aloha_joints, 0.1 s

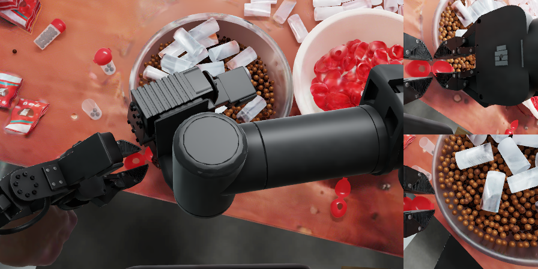R joints -64 -13 88 -115 -164 -72 -72, 319 101 135, 1 23 -97, -88 -45 -11, 25. L joints 10 59 -14 -154 25 67 -20, 301 134 148, 36 -48 -80, -89 -44 -14, 27. Camera 149 -2 864, 27 4 -96, 2 -100 -3
[0.178, 1.037, -0.238, -2.696, 0.435, 1.177, -0.353, 0.25, -1.110, -0.220, 1.528, -2.011, -2.863, -1.258, -1.261, 0.23]

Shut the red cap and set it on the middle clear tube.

[0.177, 1.037, -0.239, -2.696, 0.436, 1.177, -0.352, 0.19, -1.110, -0.220, 1.528, -2.011, -2.863, -1.258, -1.261, 0.19]
